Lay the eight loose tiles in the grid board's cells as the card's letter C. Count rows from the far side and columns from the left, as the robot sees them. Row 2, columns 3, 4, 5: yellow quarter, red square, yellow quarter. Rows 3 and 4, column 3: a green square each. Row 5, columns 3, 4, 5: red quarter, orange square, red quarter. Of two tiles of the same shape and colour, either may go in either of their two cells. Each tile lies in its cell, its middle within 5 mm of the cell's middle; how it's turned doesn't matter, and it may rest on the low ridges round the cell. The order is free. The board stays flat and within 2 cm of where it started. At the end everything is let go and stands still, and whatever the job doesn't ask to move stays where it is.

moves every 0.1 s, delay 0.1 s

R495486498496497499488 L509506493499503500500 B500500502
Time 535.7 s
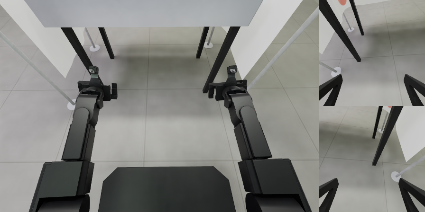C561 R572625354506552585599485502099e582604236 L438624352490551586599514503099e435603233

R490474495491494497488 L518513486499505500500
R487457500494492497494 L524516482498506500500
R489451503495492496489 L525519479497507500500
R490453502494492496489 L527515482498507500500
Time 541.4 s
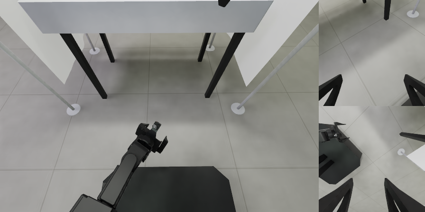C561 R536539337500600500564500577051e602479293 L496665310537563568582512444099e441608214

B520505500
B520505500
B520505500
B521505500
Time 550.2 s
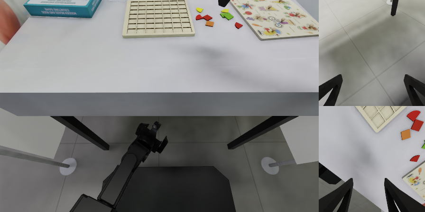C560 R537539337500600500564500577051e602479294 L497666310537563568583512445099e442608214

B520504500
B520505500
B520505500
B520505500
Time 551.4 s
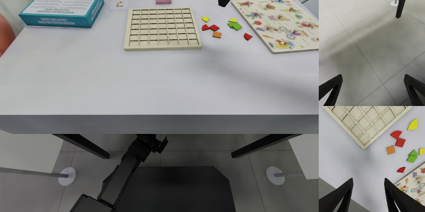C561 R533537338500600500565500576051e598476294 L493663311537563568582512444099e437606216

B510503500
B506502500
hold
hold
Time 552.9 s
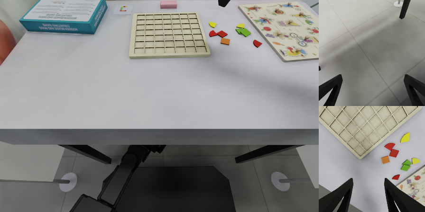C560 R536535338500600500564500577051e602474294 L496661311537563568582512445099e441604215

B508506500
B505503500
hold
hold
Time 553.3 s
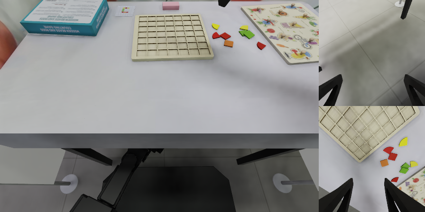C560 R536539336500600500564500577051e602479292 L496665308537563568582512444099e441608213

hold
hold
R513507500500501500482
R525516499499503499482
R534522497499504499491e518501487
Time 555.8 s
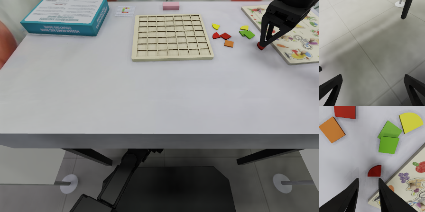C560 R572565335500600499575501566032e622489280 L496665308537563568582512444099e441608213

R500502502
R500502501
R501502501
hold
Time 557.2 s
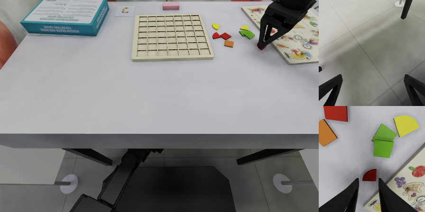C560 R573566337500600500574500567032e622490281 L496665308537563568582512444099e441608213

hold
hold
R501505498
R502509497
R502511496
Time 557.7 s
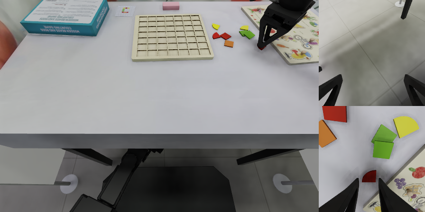C560 R573567337500600501574499567032e622491281 L496665308537563568582512444099e441608213

R502511496
R502508496
R502507496e503507500
R502506496498500500487e503507499
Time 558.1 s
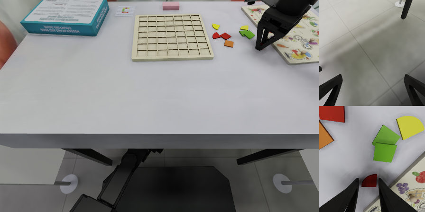C560 R573569337500600501574499568032e622492281 L496665308537563568582512444099e441608213

R502507495498500500486
R503506496498501500492
R504506496
R504506496
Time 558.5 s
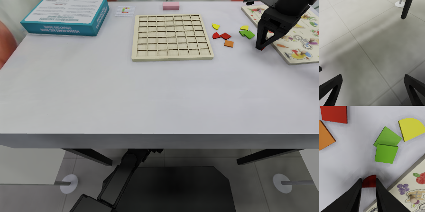C560 R572569337500600501573499568022e622493281 L496665308537563568582512444099e441608213

R504506496
R504492496498501500507
R503479496
R487476500500495501500
R470476505503489501500
R464480504502488501500
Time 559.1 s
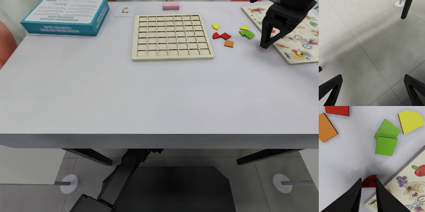C560 R573566336501600499572501569022e622492281 L496665308537563568582512444099e441608213

R457483504501486501500
R456484505502486501500
R459487505502487501500
R459489505501487501500e471486518
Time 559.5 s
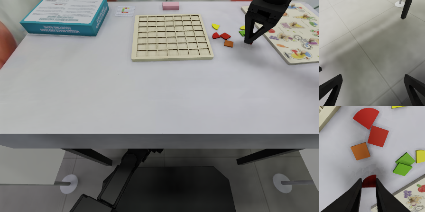C560 R559563336501600499559500581022e614489287 L496665308537563568582512444099e441608213

R459490505501487501500e469485518
R463490505501488498500
R462490505501488499500
R461491505501488500500
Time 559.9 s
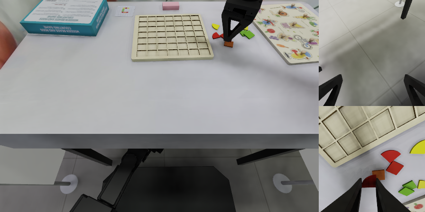C560 R545562337500600499545501589022e604486294 L496665308537563568582512444099e441608213

R461492505501489501500
R459493504501488501500
R459496503500487501500e465493514
R459496503500488501500e464492513
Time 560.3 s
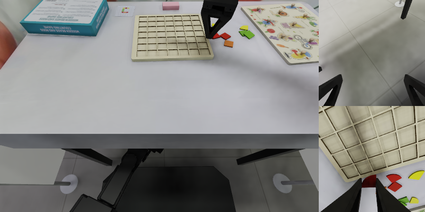C560 R531561338500600500530500596022e594485300 L496665308537563568582512444099e441608213

R462496504501489499500
R462495505501488500500
R463496505501488500500
R465499504501490500500
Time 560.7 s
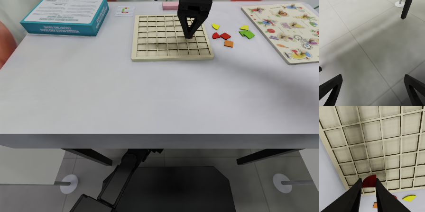C560 R517561339500600499513501599022e581484304 L496665308537563568582512444099e441608213

R471499503501492500500
R476498503501493501500e475496503
R479498503501494501500e478494502
R485498502501496498500
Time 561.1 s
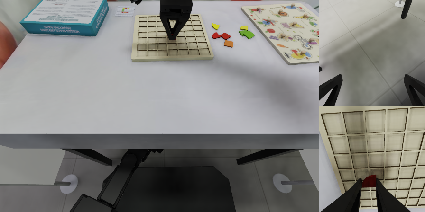C560 R508563340499600498503502600022e572486307 L496665308537563568582512444099e441608213

R487495502502496499500
R488495502501496500500
R490496501501497500500
R492498503
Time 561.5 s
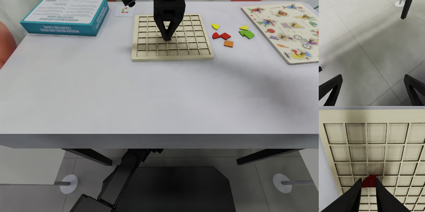C560 R504563340500600499499501600022e568486308 L496665308537563568582512444099e441608213

R494501503
R495503504
R495501501
R495499500
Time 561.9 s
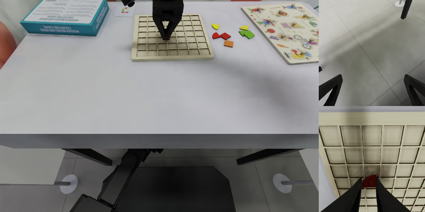C560 R504564342499600499499501600022e567486308 L496665308537563568582512444099e441608213

R495498499
R495498499
R495498499
R495498499
R497498500
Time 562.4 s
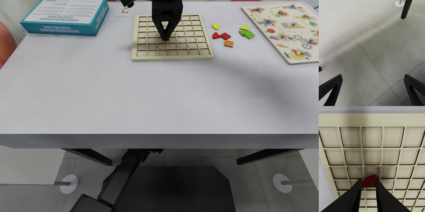C560 R503564341499600499498501600022e566487308 L496665308537563568582512444099e441608213

R499497501
R500497501
R499498501
hold
R498501502500502500500
R496503503500503500500
R496503502
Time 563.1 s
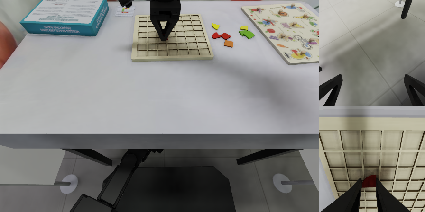C560 R502564342499600500498500600022e565487308 L496665308537563568582512444099e441608213

R497505501
R499507500
R500507499
R500507498
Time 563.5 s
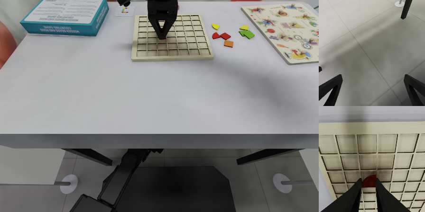C560 R501565343499600500499500600022e564487309 L496665308537563568582512444099e441608213

R500505499
R501505499
R501505499
R501505499
R501504499
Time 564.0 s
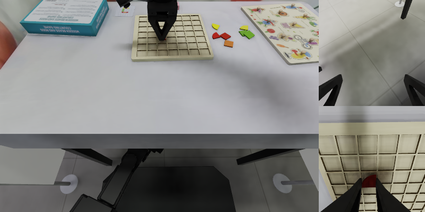C560 R501565343500600500499500600022e564487309 L496665308537563568582512444099e441608213

hold
hold
hold
R500500500500501500514
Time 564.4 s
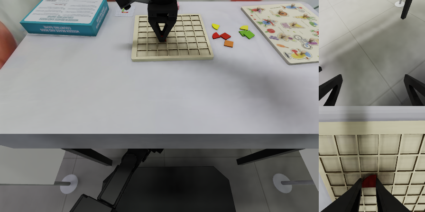C560 R501566343500600499499501600022e564488309 L496665308537563568582512444099e441608213

R500500500500501500507
hold
hold
hold
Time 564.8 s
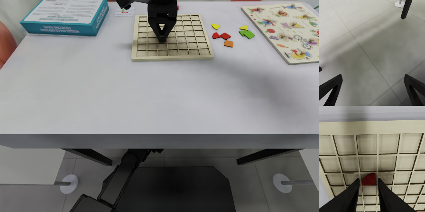C560 R501566343500600500500500600030e564488309 L496665308537563568582512444099e441608213

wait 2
R500492499
R500484499
R511482504500508501515
R523481511502515501515
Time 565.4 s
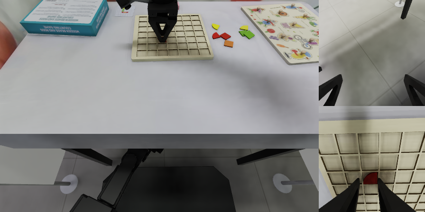C560 R502565343501600498503502600032e565487309 L496665308537563568582512444099e441608213

R533485512501518500509
R539491510500519500500
R537495509500517500500
R535495507500517501500
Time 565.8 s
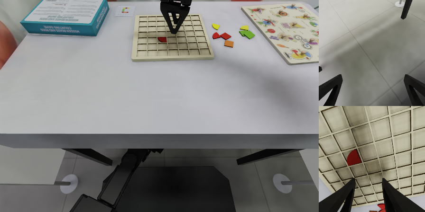C560 R513562348500600500528500596043e572485307 L496665308537563568582512444099e441608213

R535495508501518501500
R537495508500517500500
R535496508500517500500
R534497509500518501500e526504493
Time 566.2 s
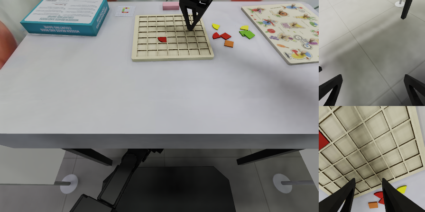C560 R526562352501600500552500586043e581484304 L496665308537563568582512444099e441608213

R534497508500517501500e527506493
R529498507500515502500
R519501504500511502500
R515501504500509502500
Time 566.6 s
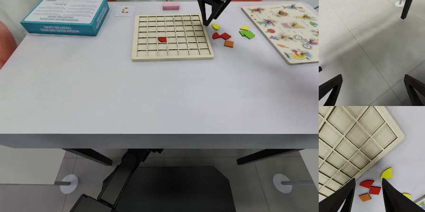C560 R538562356502600501570498572043e588486302 L496665308537563568582512444099e441608213

R515502503499509502500
R515503503499508502500
R514502503500507501500
R513501504500507501500
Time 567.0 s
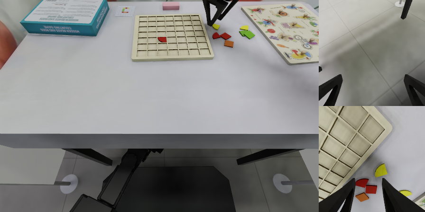C560 R542563357501600500576499565043e590487302 L496665308537563568582512444099e441608213

R513501503500506501500
R511503504500505501500
R508506505499503501500
R506507505
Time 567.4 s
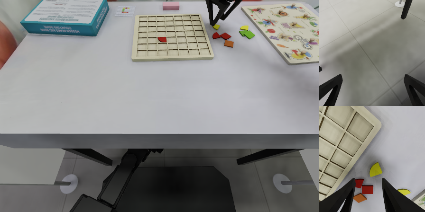C560 R544564359501600501579499561043e591487302 L496665308537563568582512444099e441608213

R505504504
R504500502e505505499
R503498502e506504499
R501499502
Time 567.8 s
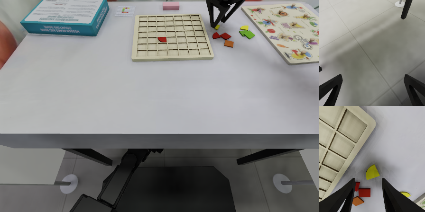C560 R545566359501600499580500560043e591489302 L496665308537563568582512444099e441608213

R502497502
R503495503
R503496502
R503497502
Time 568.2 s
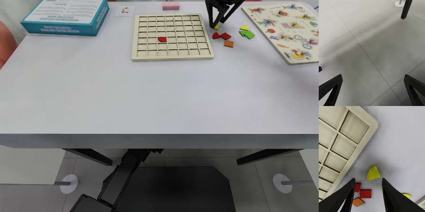C560 R545566359500600499580500560043e591490303 L496665308537563568582512444099e441608213

R502498501
hold
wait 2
R502502503
R504505505501501500500
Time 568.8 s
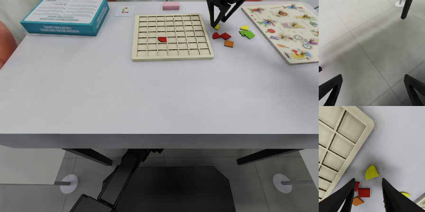C560 R545565360500600500580500560043e592490302 L496665308537563568582512444099e441608213

R503510504
R501514499
R500515498
R500512498
